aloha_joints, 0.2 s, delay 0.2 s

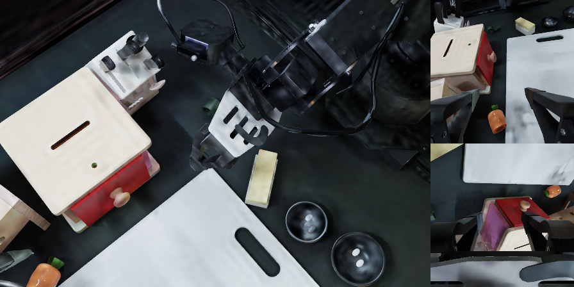R joints -7 -24 55 -27 27 92, 73 -169 129, 27 52 -81, -28 85 45, 49. L joints 10 -7 55 -5 -14 19, 75 74 119, 15 -81 -56, -98 -3 -21, 61. Camera -110 -25 697, 30 -25 -92, -65 -76 0
[0.180, -0.120, 0.955, -0.087, -0.243, 0.337, 1.00, -0.128, -0.426, 0.956, -0.469, 0.463, 1.606, 0.81]

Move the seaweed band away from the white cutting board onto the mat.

[0.180, -0.120, 0.955, -0.087, -0.243, 0.337, 1.00, -0.024, -0.328, 0.961, -0.695, 0.674, 1.822, 0.79]
